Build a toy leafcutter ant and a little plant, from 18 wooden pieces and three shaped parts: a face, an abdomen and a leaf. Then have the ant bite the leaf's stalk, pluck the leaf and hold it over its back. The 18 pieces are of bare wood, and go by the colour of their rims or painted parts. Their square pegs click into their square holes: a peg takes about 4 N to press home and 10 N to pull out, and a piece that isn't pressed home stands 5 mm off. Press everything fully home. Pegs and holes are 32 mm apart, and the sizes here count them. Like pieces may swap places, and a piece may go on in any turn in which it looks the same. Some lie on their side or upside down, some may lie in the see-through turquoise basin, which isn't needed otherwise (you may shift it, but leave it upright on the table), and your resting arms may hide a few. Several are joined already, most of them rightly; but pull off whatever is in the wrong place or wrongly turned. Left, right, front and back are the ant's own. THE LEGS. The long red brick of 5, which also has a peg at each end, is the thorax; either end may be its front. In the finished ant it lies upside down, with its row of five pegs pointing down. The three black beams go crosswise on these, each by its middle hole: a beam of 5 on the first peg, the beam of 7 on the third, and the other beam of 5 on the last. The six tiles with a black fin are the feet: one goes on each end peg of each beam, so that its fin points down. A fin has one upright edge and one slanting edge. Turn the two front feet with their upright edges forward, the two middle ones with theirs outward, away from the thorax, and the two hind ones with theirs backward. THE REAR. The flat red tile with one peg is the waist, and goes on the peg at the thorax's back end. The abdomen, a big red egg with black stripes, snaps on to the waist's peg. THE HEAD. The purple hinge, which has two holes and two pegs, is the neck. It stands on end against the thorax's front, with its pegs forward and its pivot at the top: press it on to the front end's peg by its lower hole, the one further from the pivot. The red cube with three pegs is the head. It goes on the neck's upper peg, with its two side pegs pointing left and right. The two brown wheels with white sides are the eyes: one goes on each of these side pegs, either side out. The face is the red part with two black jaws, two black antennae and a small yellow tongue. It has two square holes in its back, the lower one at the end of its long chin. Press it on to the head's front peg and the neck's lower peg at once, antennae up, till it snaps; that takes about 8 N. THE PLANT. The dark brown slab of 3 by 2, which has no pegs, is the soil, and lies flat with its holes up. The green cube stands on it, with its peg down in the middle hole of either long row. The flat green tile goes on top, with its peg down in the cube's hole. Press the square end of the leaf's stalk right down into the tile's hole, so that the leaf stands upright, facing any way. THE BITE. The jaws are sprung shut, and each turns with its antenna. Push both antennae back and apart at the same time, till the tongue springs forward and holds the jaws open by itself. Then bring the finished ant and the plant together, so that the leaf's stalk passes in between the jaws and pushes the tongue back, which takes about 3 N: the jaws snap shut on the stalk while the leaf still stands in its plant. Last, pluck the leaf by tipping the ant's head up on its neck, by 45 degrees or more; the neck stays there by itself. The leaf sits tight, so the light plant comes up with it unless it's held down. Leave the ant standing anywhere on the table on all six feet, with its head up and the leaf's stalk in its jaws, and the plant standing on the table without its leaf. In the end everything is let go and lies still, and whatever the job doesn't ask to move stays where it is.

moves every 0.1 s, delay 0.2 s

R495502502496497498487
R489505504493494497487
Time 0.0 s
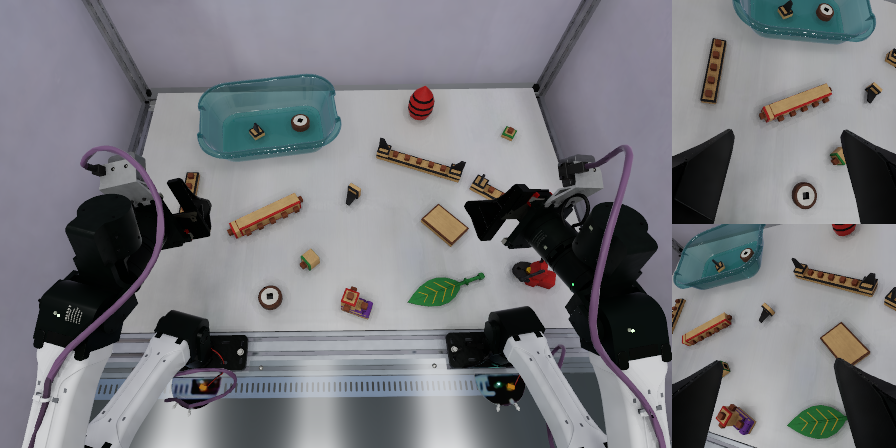C562 R565644339466524591590538523086 L437650340503538593596474507086

R482508506488489494491
R479506508486487491500
R478498507488486490500
R476493505491485490500
R476496503491485489500
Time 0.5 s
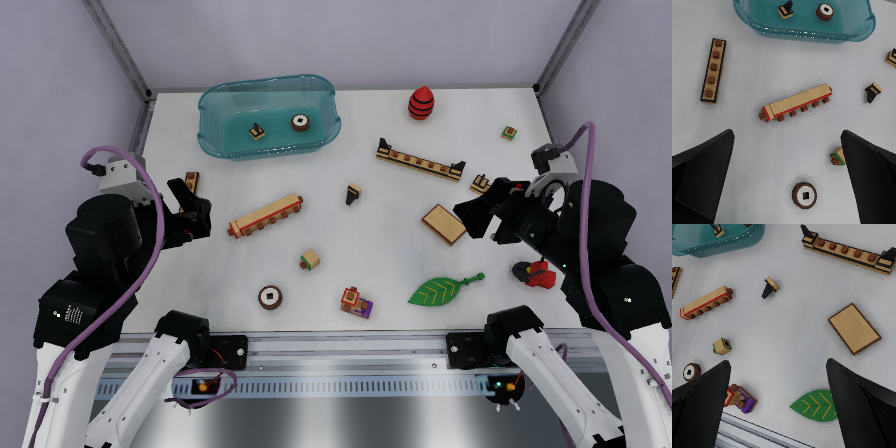C562 R558649342457542580589536529074 L437650340503538593596474507086

R476499502491485488500
R476504501491485487500
R475508500490485486500
R475509498491485485500
R475508497492484485500
